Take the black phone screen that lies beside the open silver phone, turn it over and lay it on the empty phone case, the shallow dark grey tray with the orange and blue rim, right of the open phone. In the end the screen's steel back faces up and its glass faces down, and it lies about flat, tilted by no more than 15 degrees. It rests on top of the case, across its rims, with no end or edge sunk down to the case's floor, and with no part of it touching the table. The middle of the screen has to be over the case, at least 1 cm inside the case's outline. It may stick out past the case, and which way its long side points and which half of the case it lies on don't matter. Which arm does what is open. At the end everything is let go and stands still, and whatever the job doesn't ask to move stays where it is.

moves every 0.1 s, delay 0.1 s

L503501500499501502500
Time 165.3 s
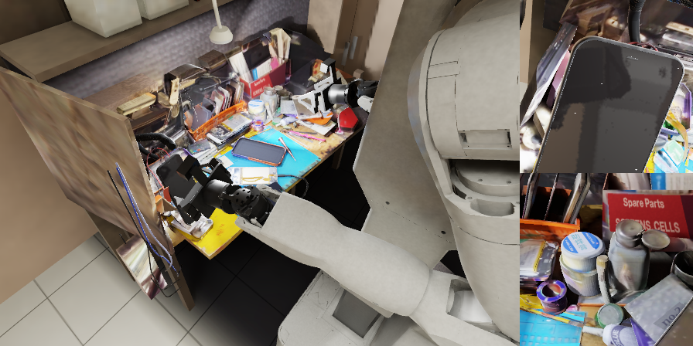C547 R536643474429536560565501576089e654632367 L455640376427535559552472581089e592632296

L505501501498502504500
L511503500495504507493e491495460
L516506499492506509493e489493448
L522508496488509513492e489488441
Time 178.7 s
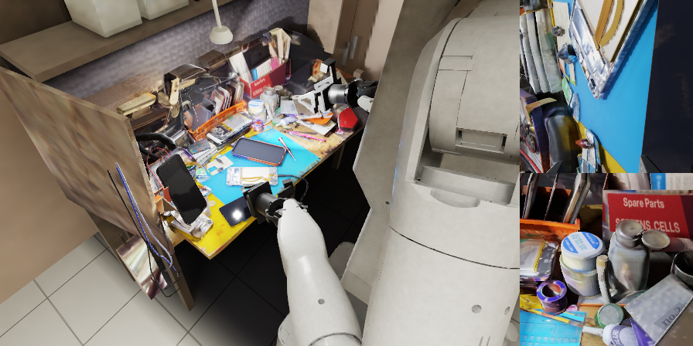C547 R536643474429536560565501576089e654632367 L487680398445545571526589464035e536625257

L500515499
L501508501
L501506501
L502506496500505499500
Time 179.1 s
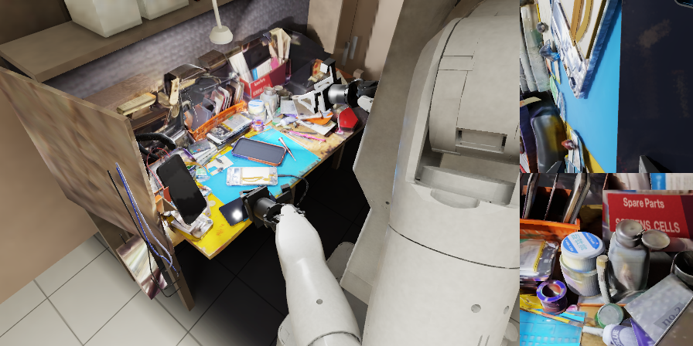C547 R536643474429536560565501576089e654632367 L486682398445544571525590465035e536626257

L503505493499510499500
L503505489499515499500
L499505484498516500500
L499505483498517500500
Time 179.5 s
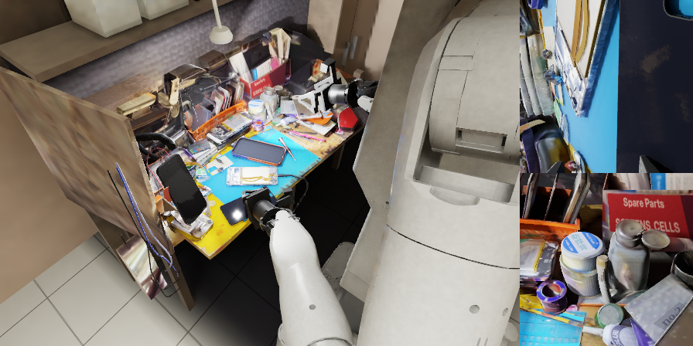C547 R536643474429536560565501576089e654632367 L489682398457543580521590463035e531623254

L500504483498517500500
L500504485498515500500
L499504487498513501500
L498504492498507501500
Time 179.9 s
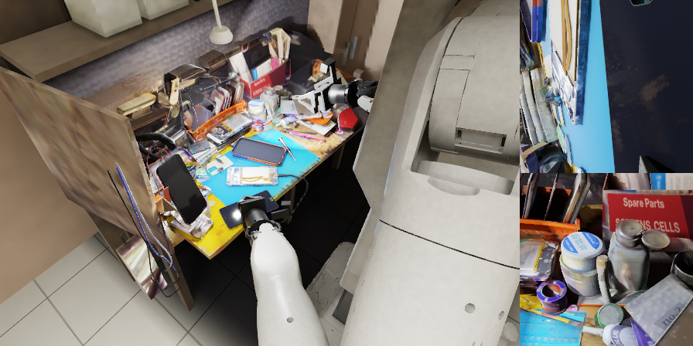C547 R536643474429536560565501576089e654632367 L489682393477543587511590458035e521615248

L498504495
L500500497
L502497498
L502488498
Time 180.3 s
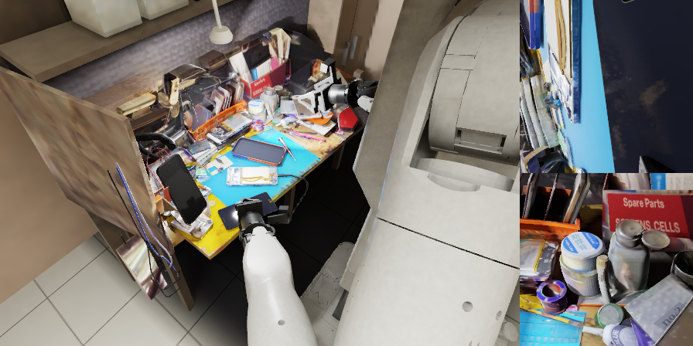C547 R536643474429536560565501576089e654632367 L488682392479544587509590457035e518613246

L501480499
L501484499
L499494498
L502501498
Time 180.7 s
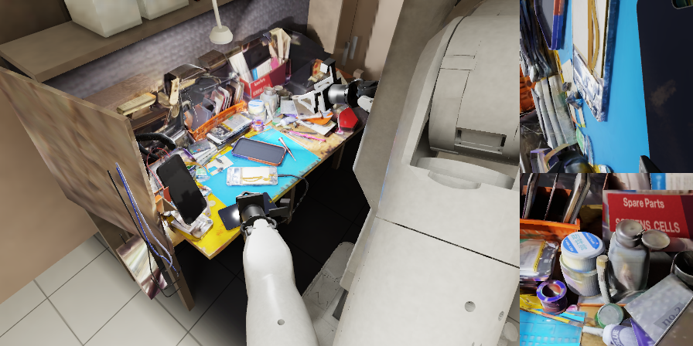C547 R536643474429536560565501576089e654632367 L489676392480544588509590457035e517612245

L501503497
L501503498
L501503498
L501503498
L501502499
hold
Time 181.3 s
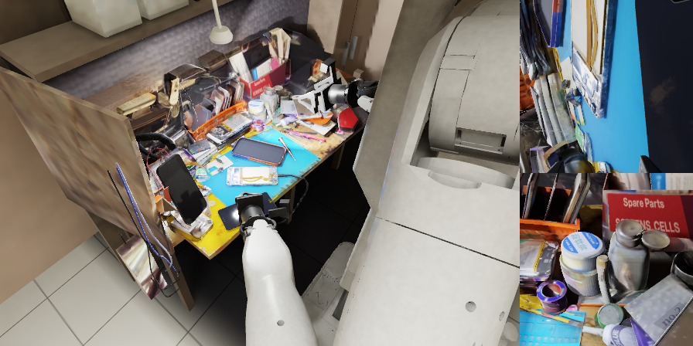C547 R536643474429536560565501576089e654632367 L489676392480544587509590457035e517611245

hold
hold
L505500499502499500500
L510500498503497501500
L522500495506494502500
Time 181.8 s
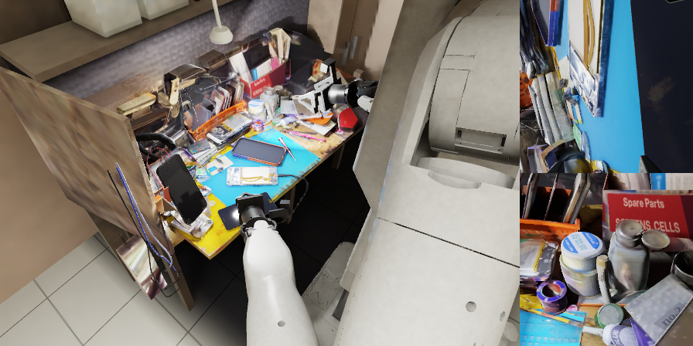C547 R536643474429536560565501576089e654632367 L489677391477543587510590458035e520612244

L533500494509492502500
L543502493511491502500
L545504492511490502500
L533503495508493502500
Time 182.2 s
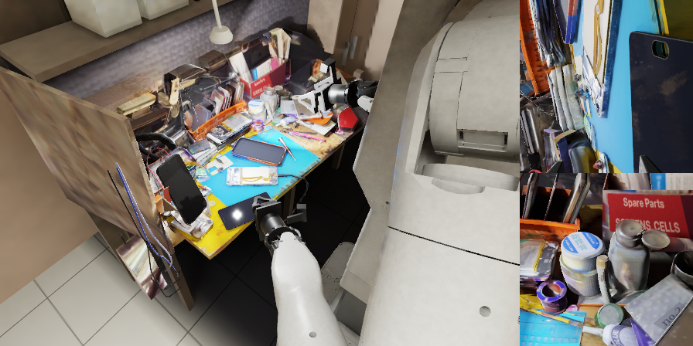C547 R536643474429536560565501576089e654632367 L502676388464529589509596473035e531614243

L525509496509492503500
L521511497513490505500
L512519498513489506500
L511525501511491505500
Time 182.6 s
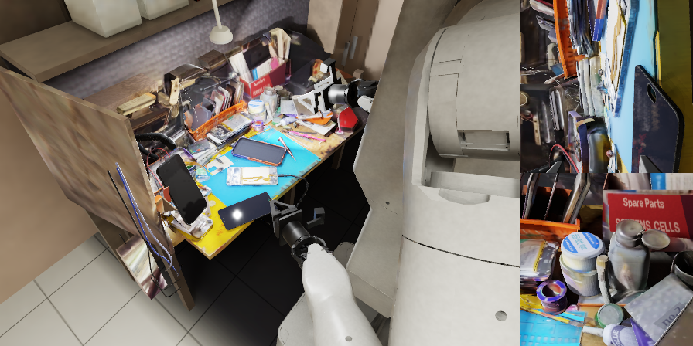C547 R536643474429536560565501576089e654632367 L509680386451512587505599489035e545619246

L506516504507495503500
L499510508504497502500
L493505512505498503500
L489504511505498504500
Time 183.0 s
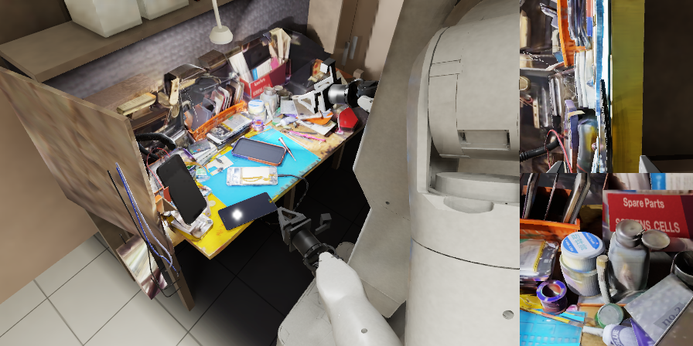C547 R536643474429536560565501576089e654632367 L512686388447503585502600498035e554624252

L490505510
L495499511
L495498510
L495498510
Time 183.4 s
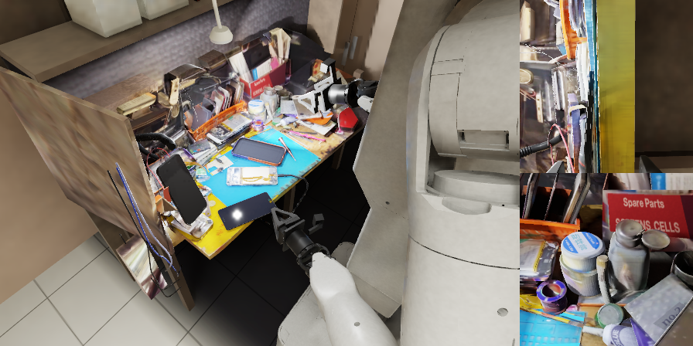C547 R536643474429536560565501576089e654632367 L508688389445501583500600498035e554626256

L496497508
L496497508
L496499508
L497499507
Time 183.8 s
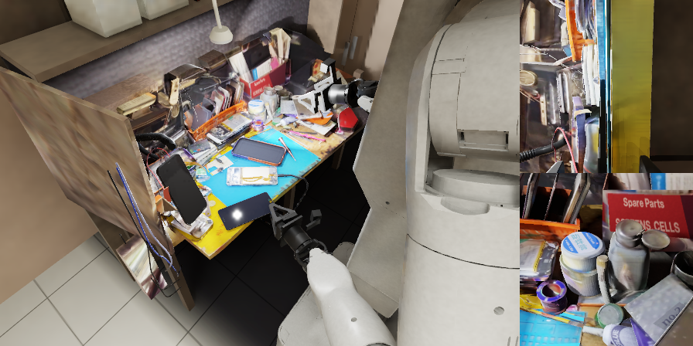C547 R536643474429536560565501576089e654632367 L507688392445500583500600500035e553627258

L499498505
L500498503
L500498502
L500499502
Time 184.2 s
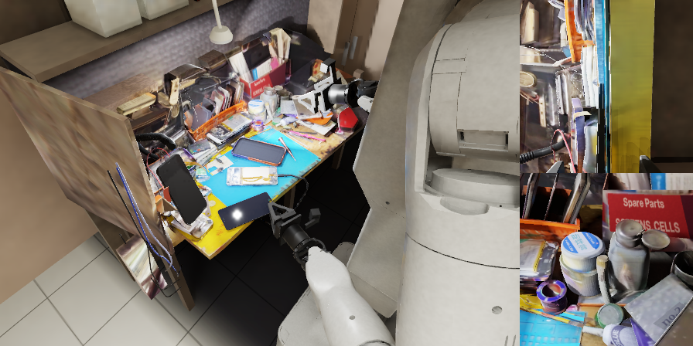C547 R536643474429536560565501576089e654632367 L506687393445500584500600500035e553628258

hold
hold
hold
hold
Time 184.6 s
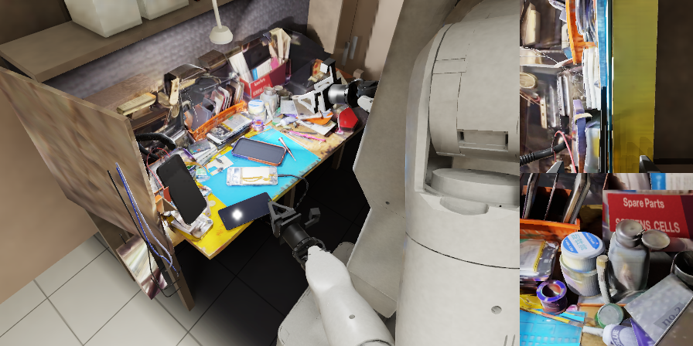C547 R536643474429536560565501576089e654632367 L506687394445500584499600500035e553628259

hold
L500500500500500500465
L500500500500500500465
L500500500500500500478
hold
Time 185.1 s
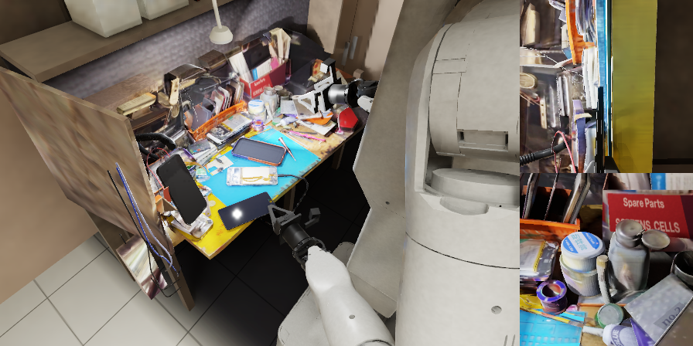C547 R536643474429536560565501576089e654632367 L506687394445500584500600500003e553628259

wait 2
L500496500
L500493500
L499485500502500497497
L499477502505501495497
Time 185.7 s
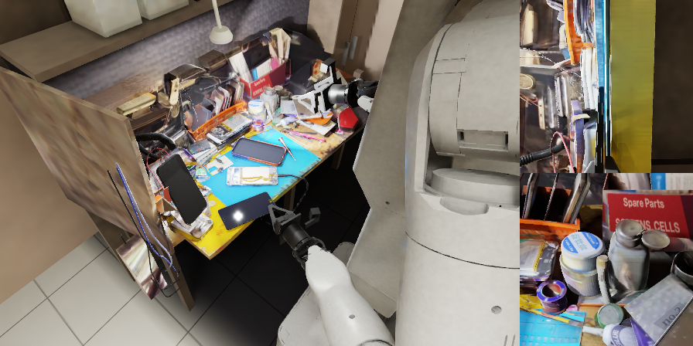C547 R536643474429536560565501576089e654632367 L506686395446501584501600499004e552627258

L500468503508502491497
L497467502509502488497
L496464504511502486497
L497464506512503485497
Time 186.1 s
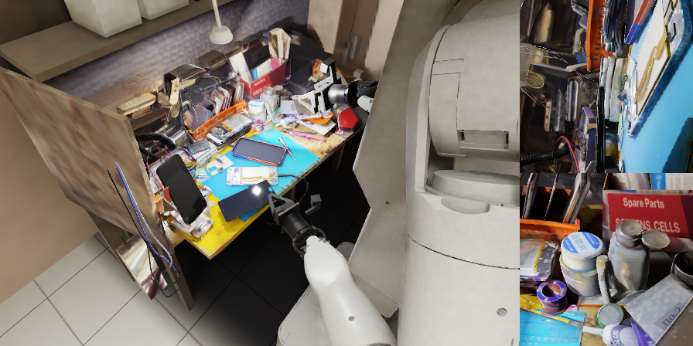C547 R536643474429536560565501576089e654632367 L506675397448499585515598510004e552626255

L497466507513503484497
L496466508512503484497
L495470508511503484497
L496471509512503484497
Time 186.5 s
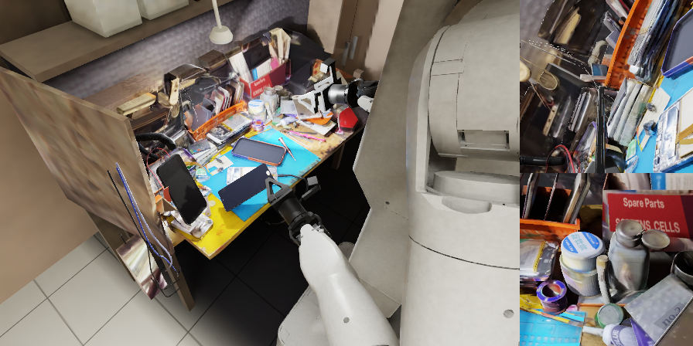C547 R536643474429536560565501576089e654632367 L504661401451496587540588527003e552625254

L495475510512503484497
L495477511511504483497
L494478512510504483497
L493477512511503484497
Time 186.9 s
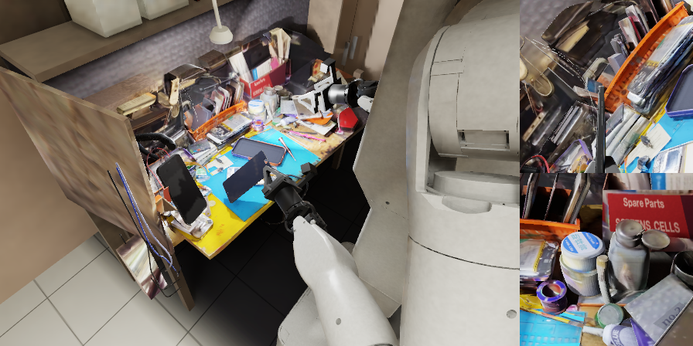C547 R536643474429536560565501576089e654632367 L503654404455495589561571535003e551625254

L492477514511503484497
L492480514510504483497
L492482514509504483497
L491482514509503483497
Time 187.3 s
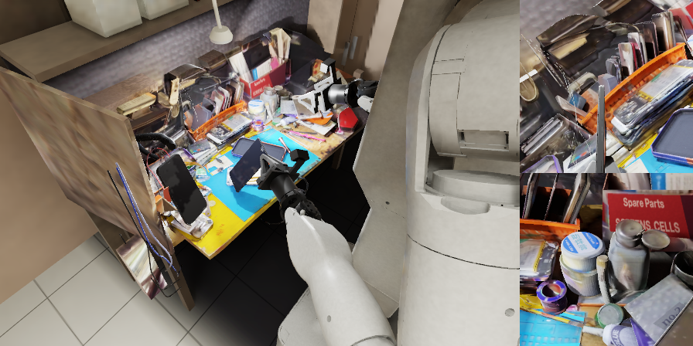C547 R536643474429536560565501576089e654632367 L500648408457494590575552540003e551627257

L492484515509504482497
L493485515509504482497
L491488515508503482497
L491490515508503482497
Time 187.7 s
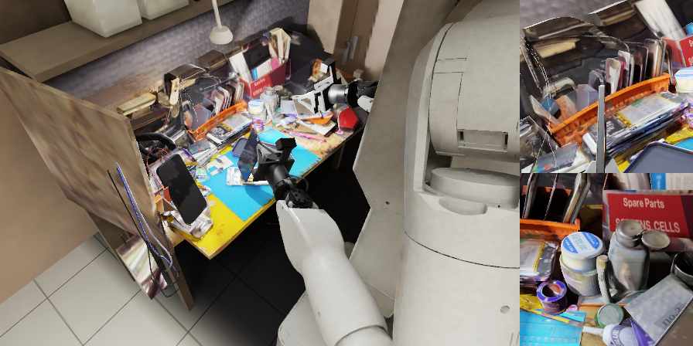C547 R536643474429536560565501576089e654632367 L497644415460495592589523540003e550630262

L492492516508503482497
L492494515507503482497
L491496515506503481497
L491499515505503481497
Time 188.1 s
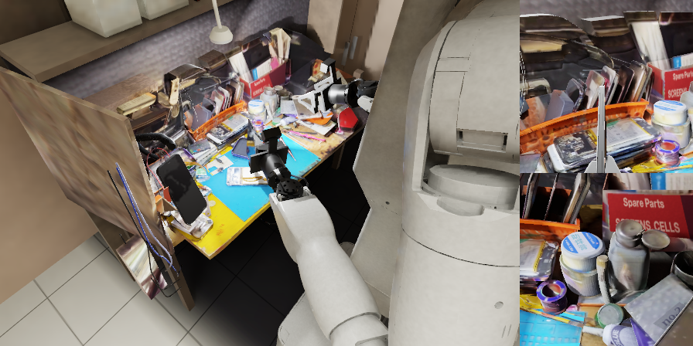C547 R536643474429536560565501576089e654632367 L495640420463494593593498537003e550632267

L491503515504503481497
L492503515504503481497
L492505514504502480497
L492507514503502480497
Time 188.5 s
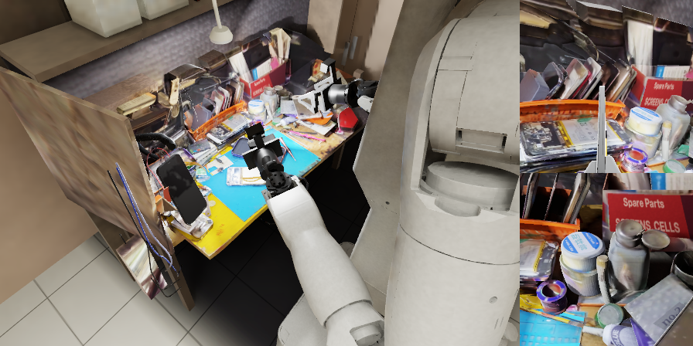C547 R536643474429536560565501576089e654632367 L492642425466499594590471532003e550635273

L493509515503502480497
L493510515503502480497
L492512514502501480497
L493512513501501480497
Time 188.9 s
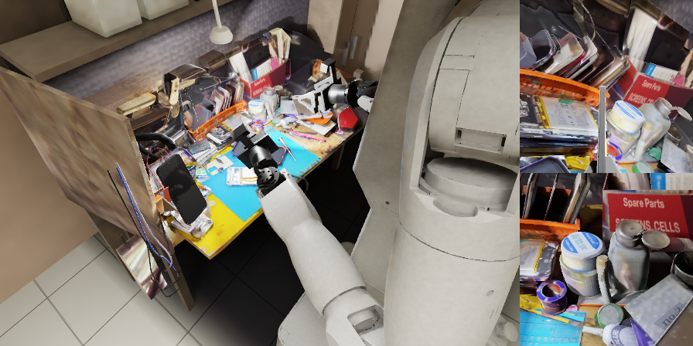C547 R536643474429536560565501576089e654632367 L489647431470506595577442528004e552637281

L494513513501501480497
L494513513502501480497
L495515513501500480497
L495517512500500480497e513504525
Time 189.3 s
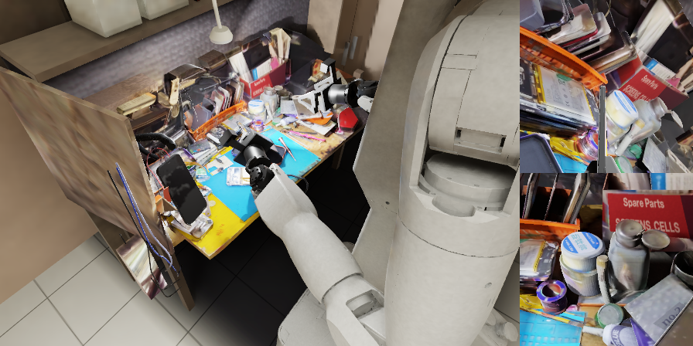C547 R536643474429536560565501576089e654632367 L487653436474513596558423526004e555639290

L495518511500499479497
L495520511500499479497
L498520510500499481497
L497517508500499484497
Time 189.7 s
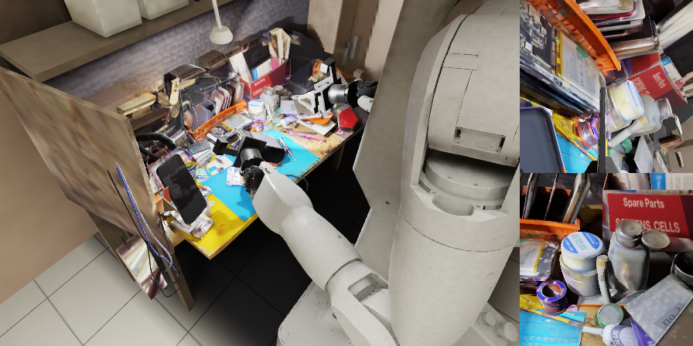C547 R536643474429536560565501576089e654632367 L485662440477521595535410528004e559641298

L497513507500498487497
L499506505500499493497
L500505504500500494497
L499506502500500493497
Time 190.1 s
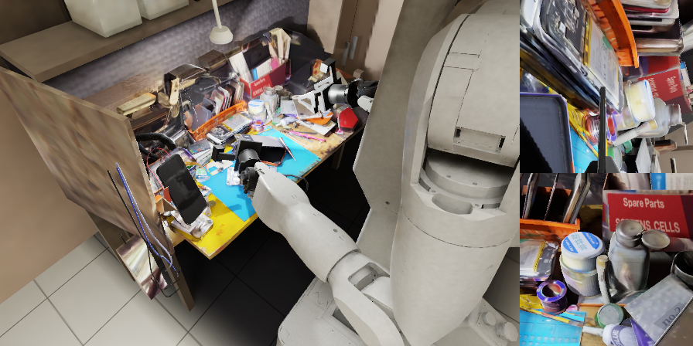C547 R536643474429536560565501576089e654632367 L485666441479525595523407529004e561641303

L497506502500499493497
L498506503500499494497
L500504503500500495497
L500504503501500495497
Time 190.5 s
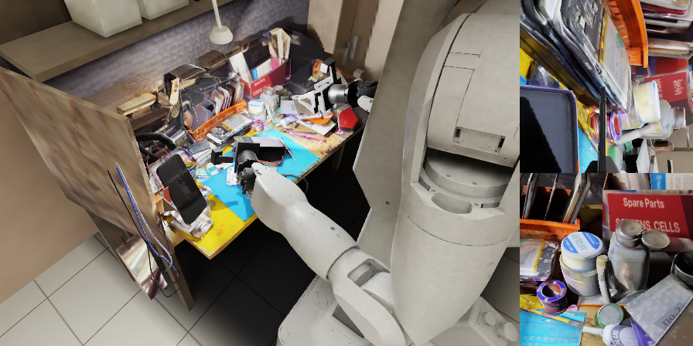C547 R536643474429536560565501576089e654632367 L484669442480528594515406531004e561641306

L498505502500499494497
L498503501500499496497e495500500
Le495500497
L500498501
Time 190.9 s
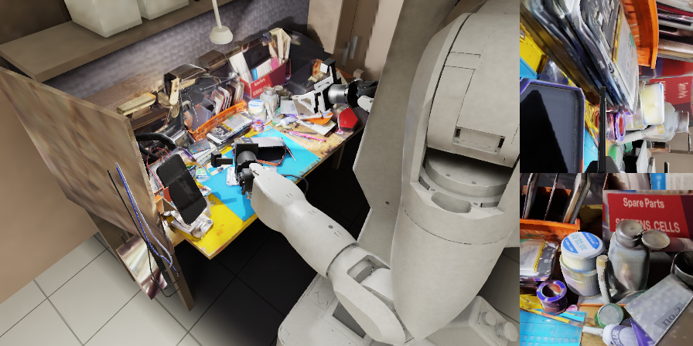C547 R536643474429536560565501576089e654632367 L484671443481529594509405531004e562641307

hold
L498499499
hold
hold
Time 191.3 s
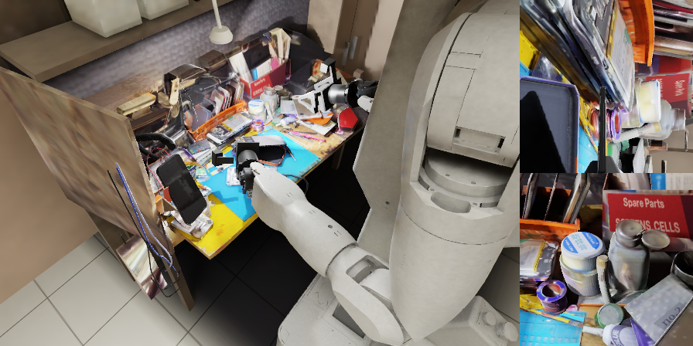C547 R536643474429536560565501576089e654632367 L484671443481528594509405530004e561641307

hold
L499502499
L498503497
L497507495
L496511492500500500497
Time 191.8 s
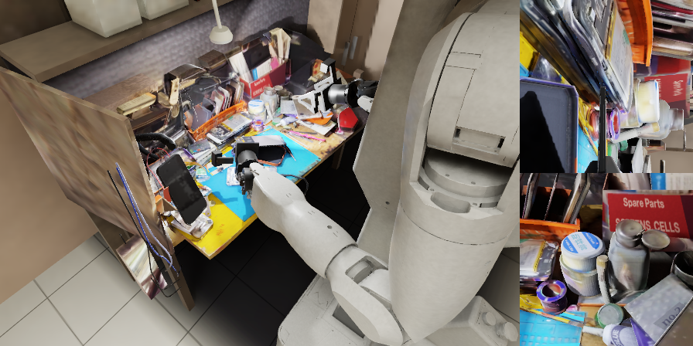C547 R536643474429536560565501576089e654632367 L484671443481527594509405529004e560641306

L496511493
L496510494
L498505497500500500540
L500502499499501499540
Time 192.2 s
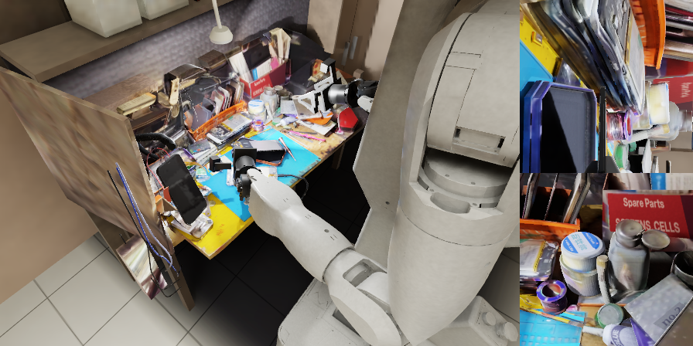C547 R536643474429536560565501576089e654632367 L483674441481527594509405529011e559641305

L500501501496500499540
L499501502493500499533
L499501503491500498520e496501504
L499498504490500498510
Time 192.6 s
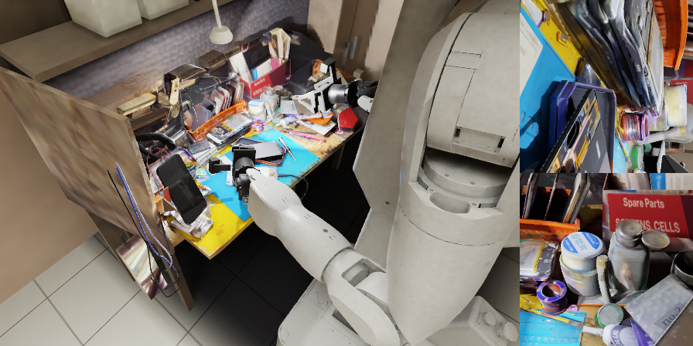C547 R536643474429536560565501576089e654632367 L482677440481537591507408538063e559641306

L498496505490500499500
L500497506490501499500
L501498502494501499500
L501497500
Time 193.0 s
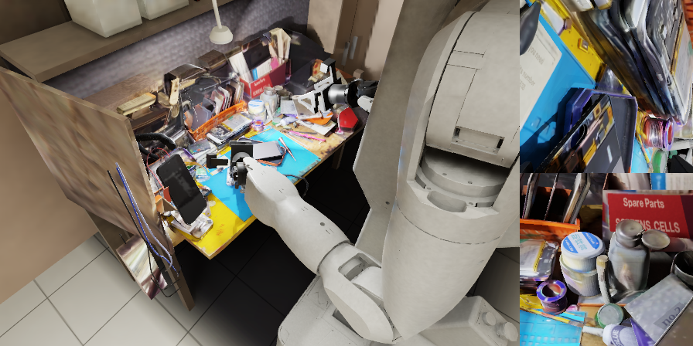C547 R536643474429536560565501576089e654632367 L480677441482549585505414551064e557642308

L501498492
L501500486
L503497480
L504496475
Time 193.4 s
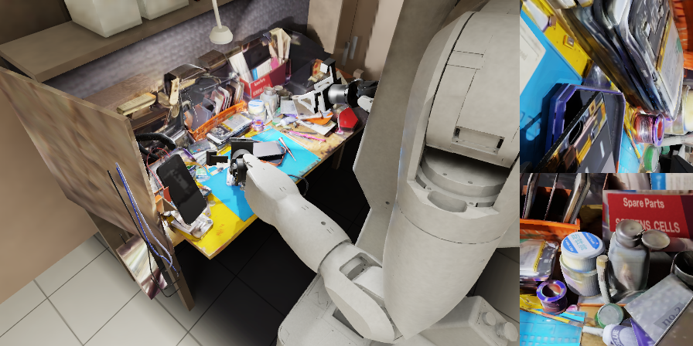C547 R536643474429536560565501576089e654632367 L481674439483547586506413549064e558641307

L511488473
L516480474
L520476478
L521476481
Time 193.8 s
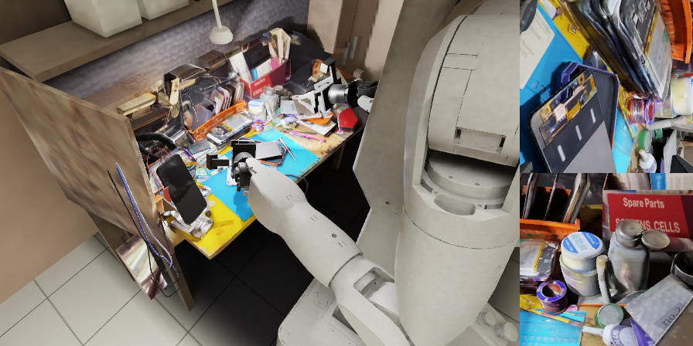C547 R536643474429536560565501576089e654632367 L484667430482547586506413549064e563640300

L517482486
L512488490
L506496494
L503501497
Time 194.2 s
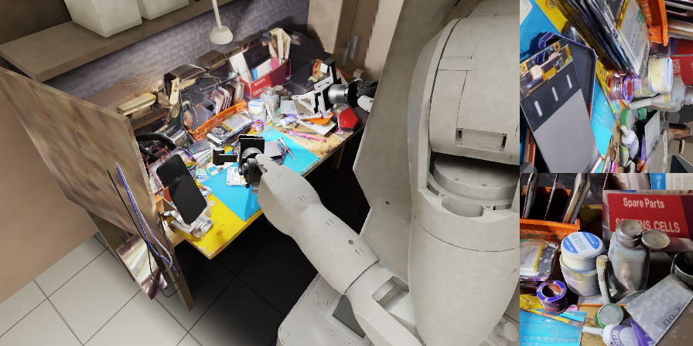C547 R536643474429536560565501576089e654632367 L489659426483547587506413548064e568639295

L502504497
L502504498
L501503498
L501503498
L501502498
L501502499
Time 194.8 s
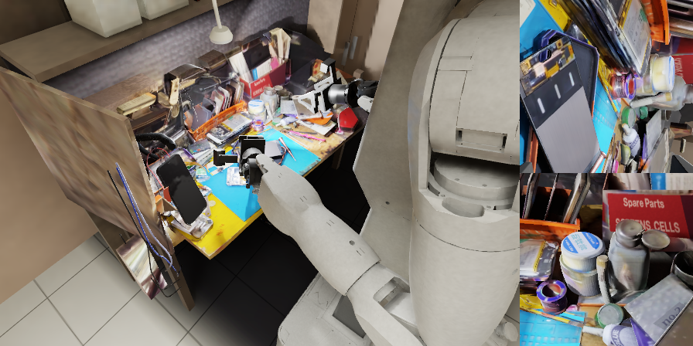C547 R536643474429536560565501576089e654632367 L489660426483547586506413549064e568639295

hold
hold
hold
hold
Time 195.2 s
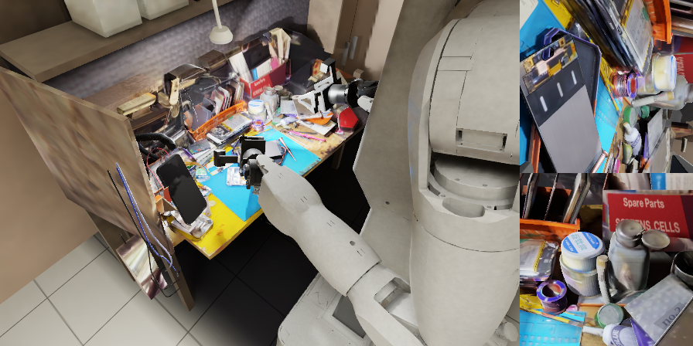C547 R536643474429536560565501576089e654632367 L490660426483547586506413549064e568639295

hold
hold
hold
hold
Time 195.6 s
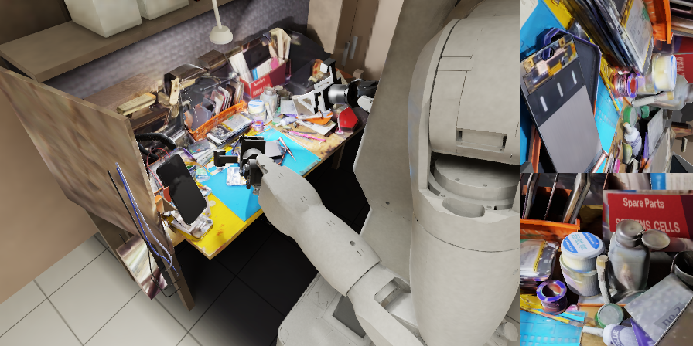C547 R536643474429536560565501576089e654632367 L490660426483547586506413549064e568639295

hold
hold
hold
hold
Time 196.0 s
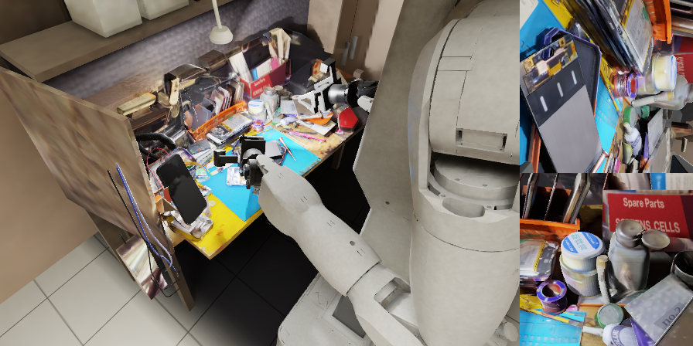C547 R536643474429536560565501576089e654632367 L490660426483547586506413549064e568639295

done
